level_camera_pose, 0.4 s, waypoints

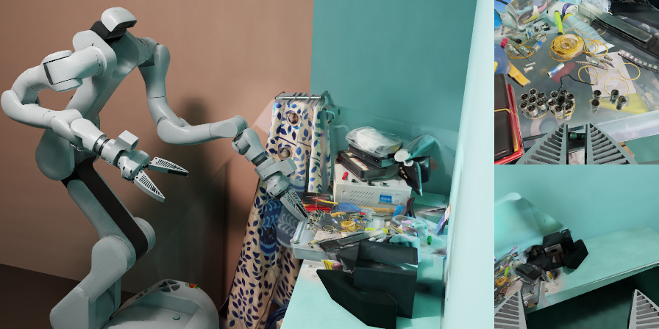R -219 615 1504, 87 38 -31, -43 28 -86, 119. L 198 837 1764, 60 74 -29, -44 1 -90, 20. Camera 916, 0 34 94, 100 0 0
R445654626587538469457528414119 L550709691560574471456501410020

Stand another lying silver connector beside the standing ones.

L549706688562575475461501408017
